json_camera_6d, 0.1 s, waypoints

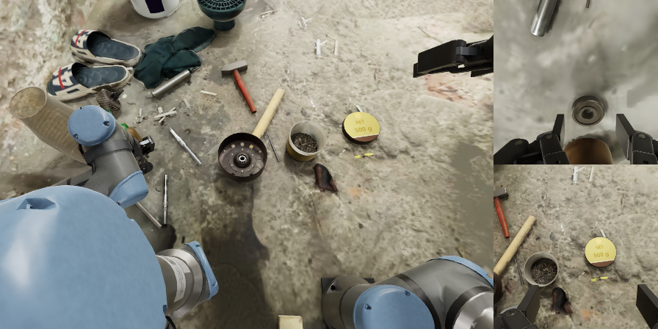R 312 -148 417, -3 -12 99, 100 -2 3, 87. L -324 -17 780, -12 19 97, -85 49 -20, 50. Camera 745, 0 -39 -92
{"right": {"position": [0.312, -0.148, 0.417], "rotation": [-0.017, -0.993, -0.119, 0.999, -0.020, 0.026], "gripper": 0.087}, "left": {"position": [-0.324, -0.017, 0.780], "rotation": [0.518, 0.850, -0.096, -0.846, 0.493, -0.201], "gripper": 0.050}}

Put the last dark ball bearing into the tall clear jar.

{"right": {"position": [0.312, -0.148, 0.417], "rotation": [-0.017, -0.993, -0.119, 0.999, -0.020, 0.026], "gripper": 0.087}, "left": {"position": [-0.326, -0.014, 0.800], "rotation": [0.515, 0.852, -0.096, -0.848, 0.490, -0.200], "gripper": 0.009}}
